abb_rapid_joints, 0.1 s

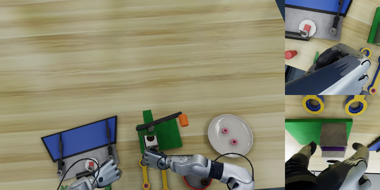R joints -49 -47 66 -22 -82 -20 14, 257 14 95, 62 3 -79, -8 100 -3, 57, tips 17 60 138, 18 132 135, -1 78 86, -15 79 84, -29 84 78. L joints -13 117 -54 -38 53 -3 32, 191 173 135, 29 5 -96, 37 -93 6, 28, tips -6 79 133, -8 120 132, 4 82 83, 18 84 81, 32 88 73. Camera 71 45 1030, 43 0 -90, -5 -100 -2
T_ROB_R: MoveAbsJ [-48.9,-47.1,65.5,-22.4,-81.9,-19.9,13.9], vmax, fine, tool0;
T_ROB_R: g_MoveTo 57.5;
T_ROB_R: Set_thumb [17.2,60.0,138.4];
T_ROB_R: Set_index [17.8,131.9,134.8];
T_ROB_R: Set_middle [-0.6,77.9,85.7];
T_ROB_R: Set_ring [-15.0,79.4,84.0];
T_ROB_R: Set_little [-29.4,83.9,77.8];
T_ROB_L: MoveAbsJ [-13.4,116.5,-53.8,-38.2,53.2,-3.3,32.3], vmax, fine, tool0;
T_ROB_L: g_MoveTo 27.7;
T_ROB_L: Set_thumb [-5.6,78.7,132.8];
T_ROB_L: Set_index [-8.3,119.8,132.3];
T_ROB_L: Set_middle [3.8,81.7,83.3];
T_ROB_L: Set_ring [18.0,83.7,80.8];
T_ROB_L: Set_little [31.9,88.1,73.4];

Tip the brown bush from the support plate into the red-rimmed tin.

T_ROB_R: MoveAbsJ [-48.2,-48.2,64.8,-22.2,-88.1,-17.2,8.4], vmax, fine, tool0;
T_ROB_R: g_MoveTo 62.2;
T_ROB_R: Set_thumb [17.1,60.3,138.4];
T_ROB_R: Set_index [17.7,131.7,134.8];
T_ROB_L: g_MoveTo 31.9;
T_ROB_L: Set_index [-8.2,119.7,132.3];
